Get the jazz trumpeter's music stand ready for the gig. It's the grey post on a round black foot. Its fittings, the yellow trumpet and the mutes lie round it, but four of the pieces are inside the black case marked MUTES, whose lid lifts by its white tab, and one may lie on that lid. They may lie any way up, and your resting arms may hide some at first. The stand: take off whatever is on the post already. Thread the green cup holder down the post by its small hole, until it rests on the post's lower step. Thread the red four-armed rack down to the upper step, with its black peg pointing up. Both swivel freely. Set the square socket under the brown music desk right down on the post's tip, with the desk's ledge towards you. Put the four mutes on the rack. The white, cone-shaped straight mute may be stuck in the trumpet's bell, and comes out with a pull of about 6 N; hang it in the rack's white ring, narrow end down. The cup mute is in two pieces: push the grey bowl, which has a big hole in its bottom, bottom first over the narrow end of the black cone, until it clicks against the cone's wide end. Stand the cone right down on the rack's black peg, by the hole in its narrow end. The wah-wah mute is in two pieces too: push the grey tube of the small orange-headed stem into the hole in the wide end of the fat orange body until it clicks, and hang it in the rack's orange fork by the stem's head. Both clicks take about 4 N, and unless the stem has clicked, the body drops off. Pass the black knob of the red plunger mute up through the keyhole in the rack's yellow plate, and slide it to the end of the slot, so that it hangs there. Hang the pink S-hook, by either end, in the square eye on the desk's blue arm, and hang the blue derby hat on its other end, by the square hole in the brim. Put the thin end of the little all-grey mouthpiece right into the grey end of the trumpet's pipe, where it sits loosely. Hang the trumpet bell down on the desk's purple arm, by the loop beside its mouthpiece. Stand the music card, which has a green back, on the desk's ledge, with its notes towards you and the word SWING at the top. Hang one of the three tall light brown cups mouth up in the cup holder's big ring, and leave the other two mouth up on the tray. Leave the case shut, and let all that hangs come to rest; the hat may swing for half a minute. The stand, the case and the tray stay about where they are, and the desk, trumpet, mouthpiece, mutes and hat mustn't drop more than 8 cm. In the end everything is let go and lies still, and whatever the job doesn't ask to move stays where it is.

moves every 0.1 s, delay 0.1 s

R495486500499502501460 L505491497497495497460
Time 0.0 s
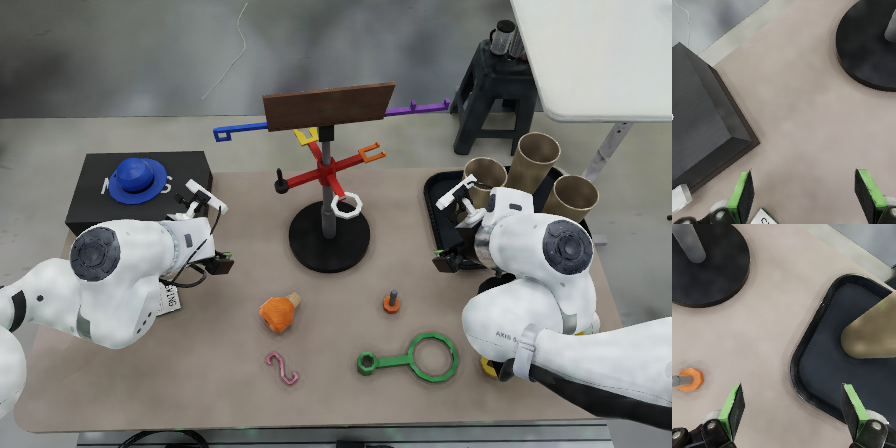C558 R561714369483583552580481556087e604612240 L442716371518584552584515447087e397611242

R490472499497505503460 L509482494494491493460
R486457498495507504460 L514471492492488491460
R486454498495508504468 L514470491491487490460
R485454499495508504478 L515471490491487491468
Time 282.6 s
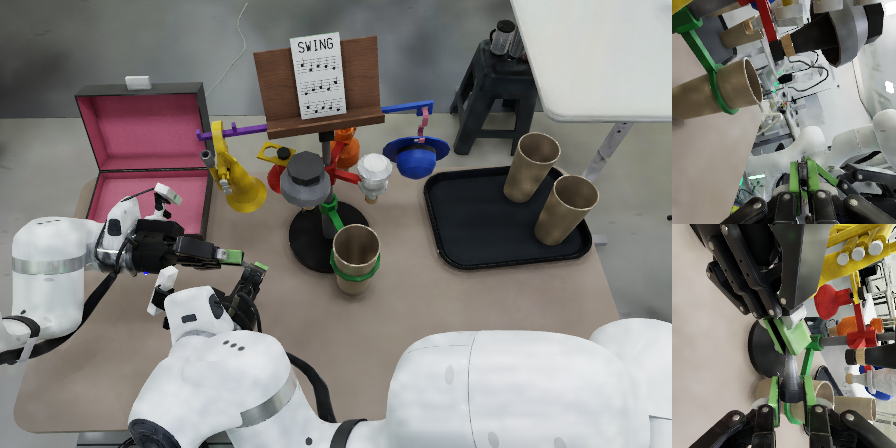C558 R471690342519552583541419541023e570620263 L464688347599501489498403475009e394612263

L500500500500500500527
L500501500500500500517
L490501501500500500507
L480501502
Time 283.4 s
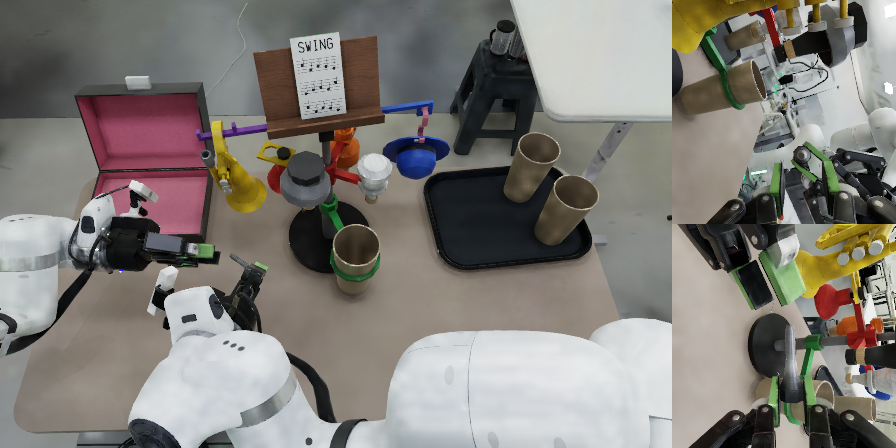C558 R471689342519551584538417542023e571620262 L450689351600503491501404474037e393613264

R511470514508494486490 L488498529503494513500
R511470513508493485490 L488499528503494512500
R506482508505496491490 L493501516502497507500
R507480509504497490490 L493499517502497507540
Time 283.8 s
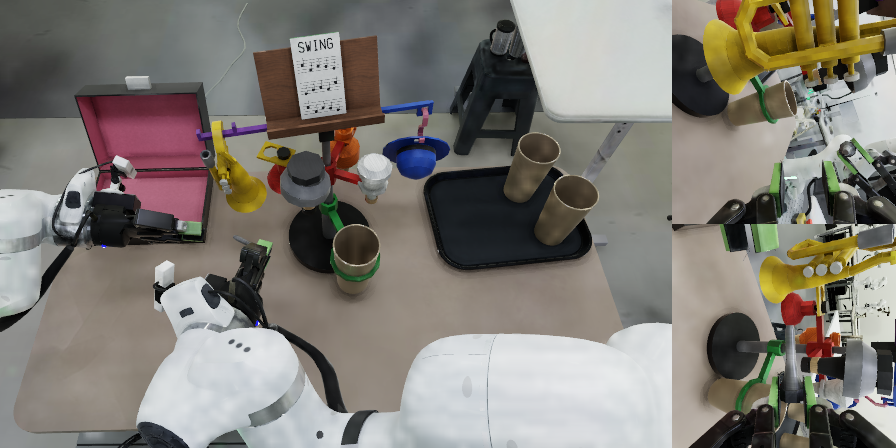C558 R475679347520540590520409536023e573619261 L446688361598519499517406470037e392612262

R507474512505495485490 L489501524503495510540
R506479509505497491490 L492499519502496508539
R506480507504496491490 L493498516502497507530
R507475510505495485490 L488502523503494510521
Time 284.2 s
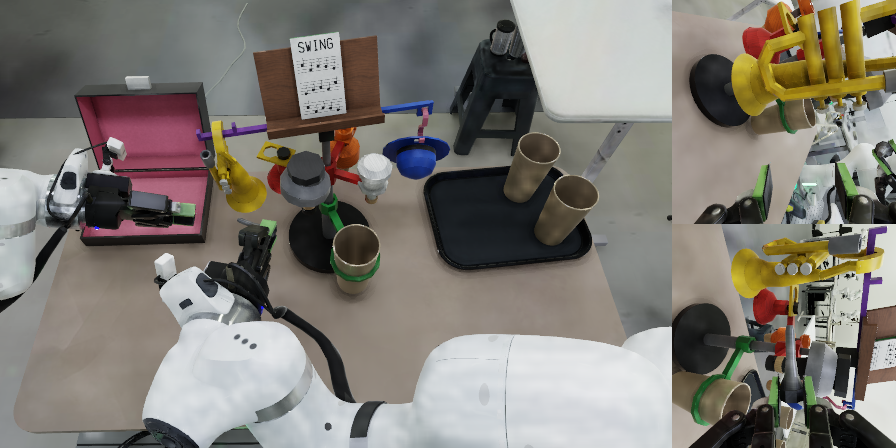C558 R478670351521531593503405531023e575618259 L442688369595529505529410468063e392612261

R506478509504497490490 L491499519502496508511
R504480507504497490490 L494497517501497507500
R504476509505495485490 L489501524503495510500
R507468513506495482490 L485498532504493513500
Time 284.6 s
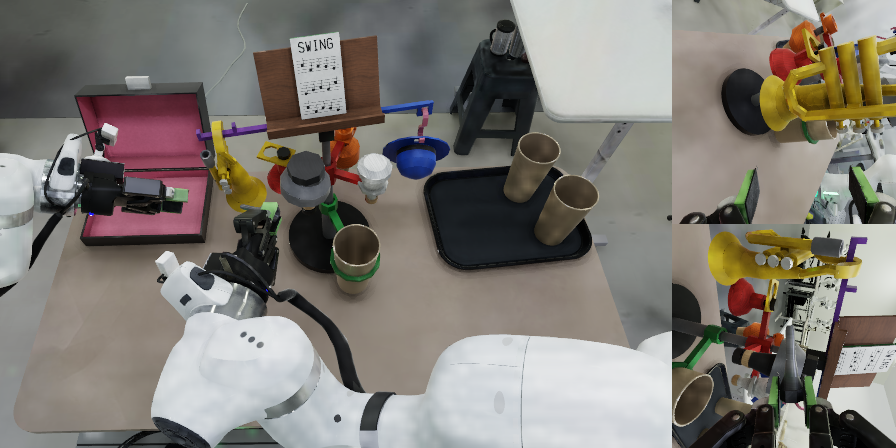C558 R480661354520522596483405525023e578617258 L438688378590541513543416468079e392612261

R506469512505495482490 L487498530503494512500
R502473511504495482490 L486500529502494512500
R501473511504495482490 L486499530502494512500
R499474511503496482490 L487498530503493512500
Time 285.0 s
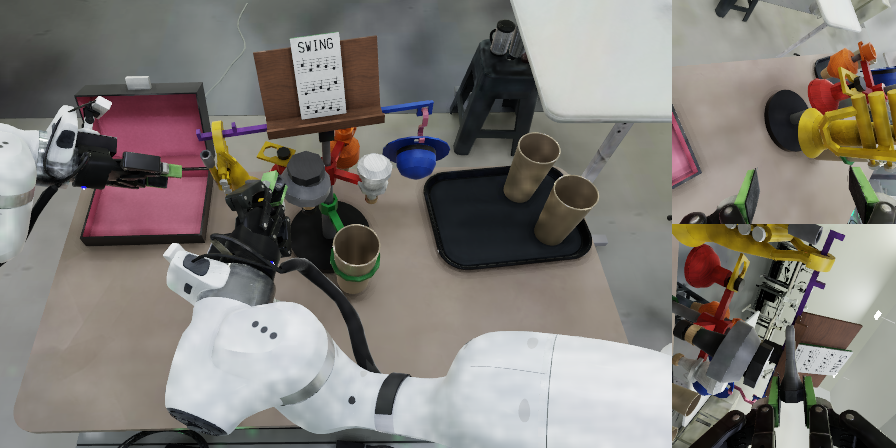C558 R482648359517510598456412517023e581615256 L431687391580556524560427469079e394612263

R497476511503496482490 L486499530503493512500
R494479511503495482490 L486500530503494512500
R493480512503495482490 L485499530502494511500
R492482511502495482490 L485499530502494511500
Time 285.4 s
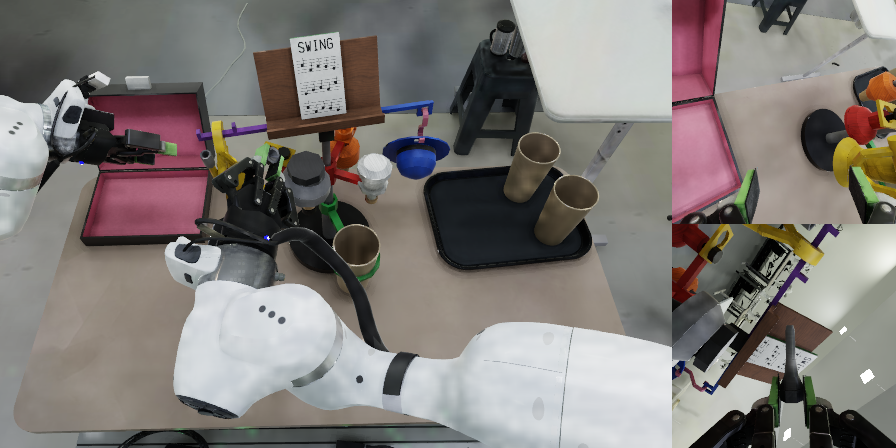C558 R480637364512501599430429509023e582615256 L424686406565568535576441473079e397613267

R489484510501495482490 L485498530503494511500
R485488511501495482490 L486499530503494511500
R484489512501496482490 L485500530502494511500
R480493512500495482490 L485499530502494511500
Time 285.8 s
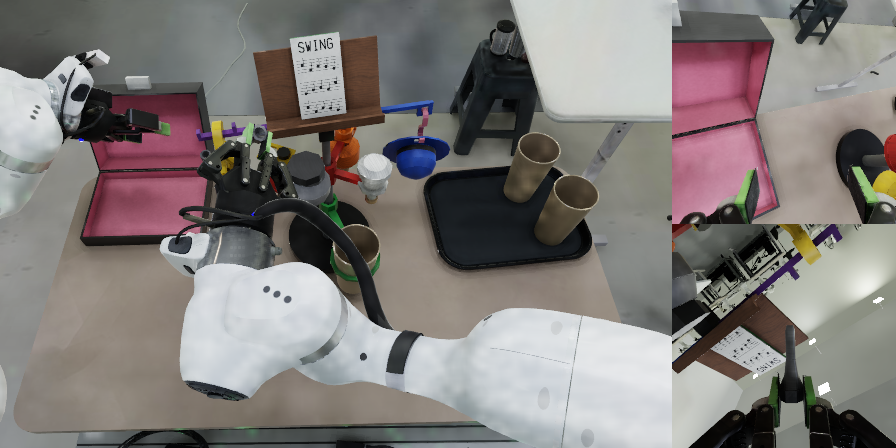C558 R476632368505498600415448503023e582615258 L418685416551575542586454477079e400615273

R478495511499495482490 L485498530502494511500
R476499511499495482490 L485499529502493510500
R475501511499495483490 L485499530502494510500
R475504510499495485490 L484500530502494510500
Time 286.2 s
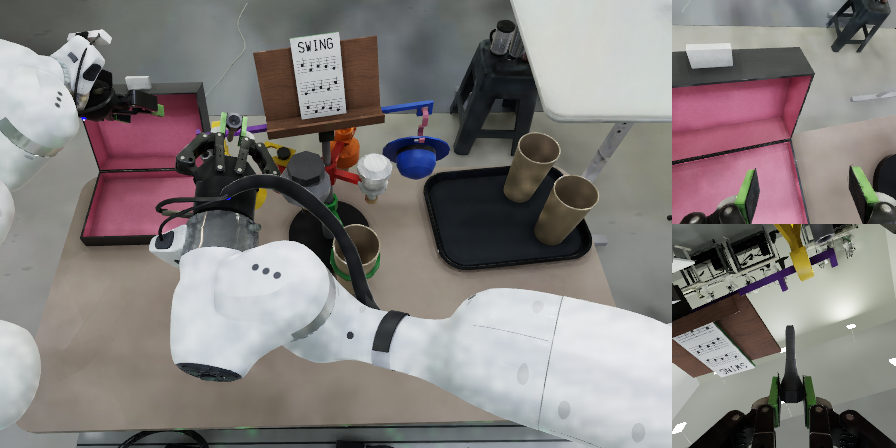C558 R467631372497499600404473497023e578617262 L411684429535580549594468484079e404618280

R477504510499496487490 L484500530501494510500
R479505508499497489490 L484499530501494510500
R480505507499497491490 L485499530501495510500
R483504505499497492490 L484500530502495510500
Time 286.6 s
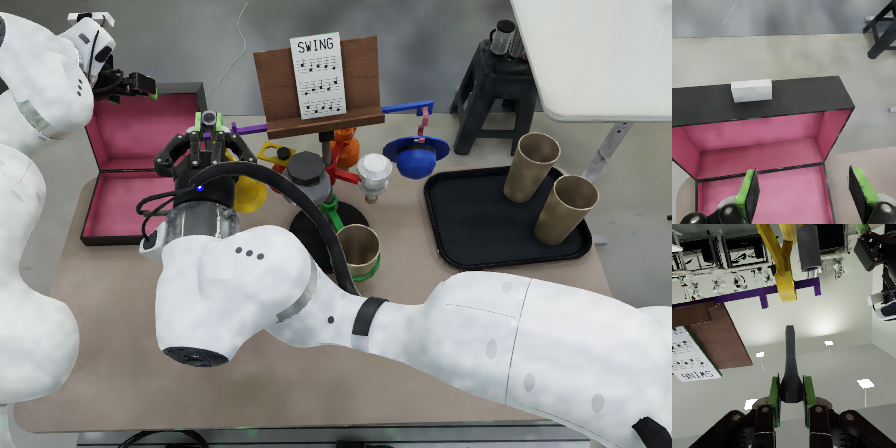C558 R458634375492502600401491492023e573620266 L404684441519582554598483492079e409623289

R485505505499497493490 L484501530502494509500
R487507505499498494490 L484501530501495508500
R489506504499499495490 L486501528500496508500e501521525
R493504503 L491501518500497505500e498514516
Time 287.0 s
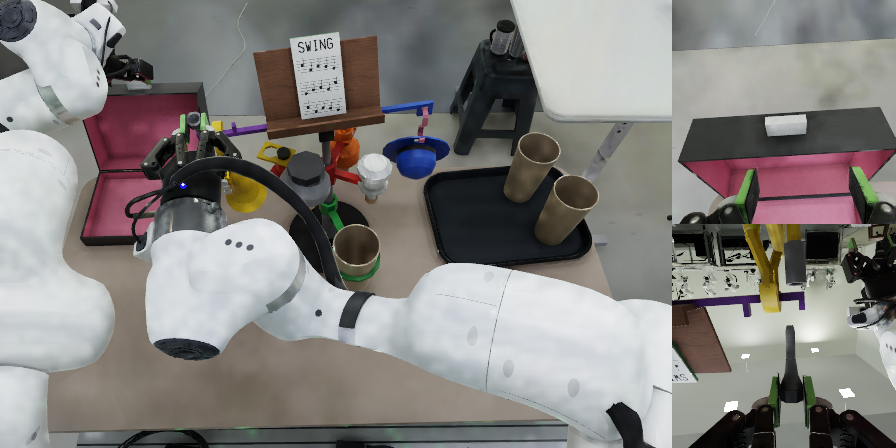C558 R452636377488504599401501488023e570622269 L397685453504582556600496499079e412631299

R496503502 L497506512
R498505501500500499490 L500510509
R498506501 L500512512500500501500
R499504501 L499509511
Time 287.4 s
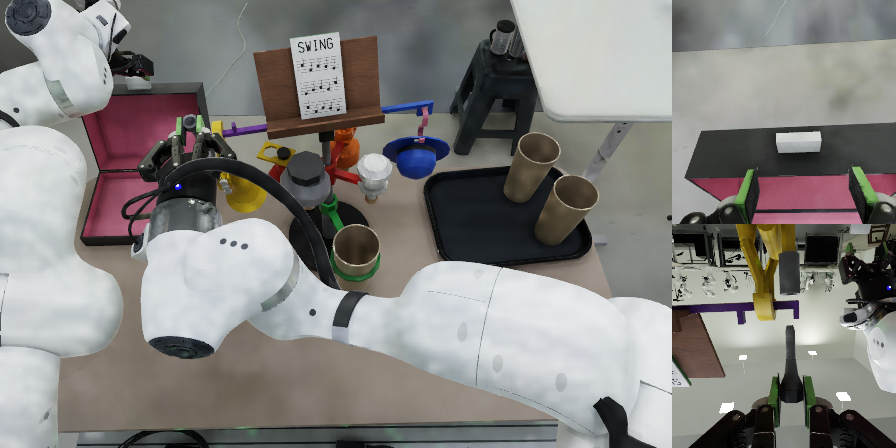C558 R450638377488505599401503488023e569623270 L395688459500583556600499501079e411636304

R499502501 L501506508
R499505501 L501503504
R500507502 L501501501
R500506502
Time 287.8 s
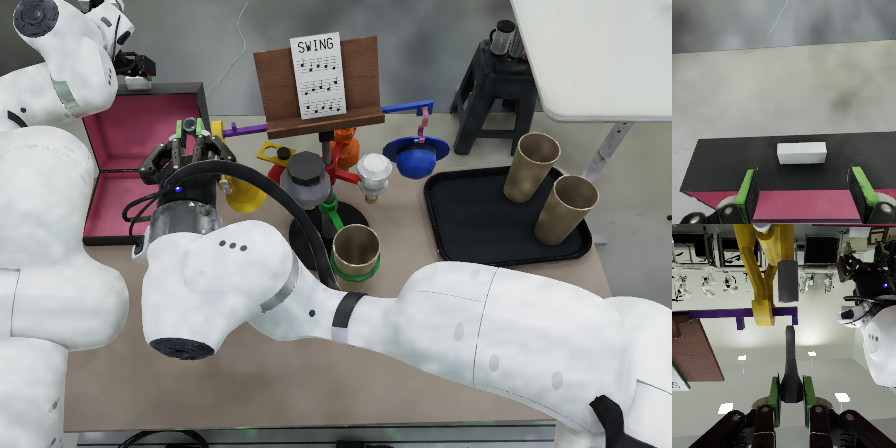C558 R450640377488505599401504488023e568624270 L394690461500582557600500501079e411639307

R500505501
R499506501
R500505501
hold
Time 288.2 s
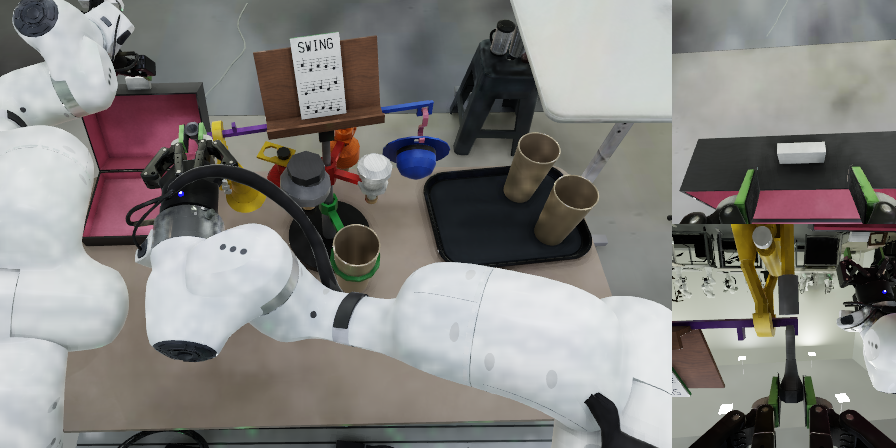C558 R450642378488505599401504488023e568624271 L394690461500582557600499501079e411639307

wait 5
R500501499
R500502499499500500490
R501502499
hold
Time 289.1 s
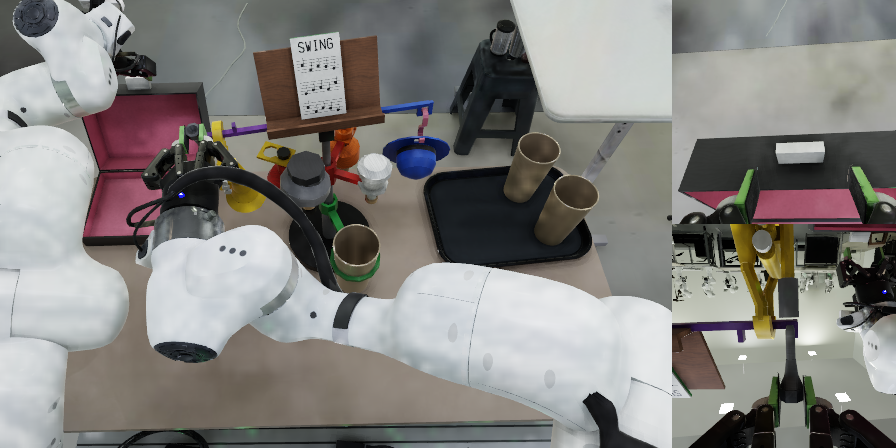C558 R450643378488505599401503488023e568624271 L395690461500582557600499501079e411639307

hold
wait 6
R500502500 L500505503
R500503501 L500509506
R500504501 L499511509
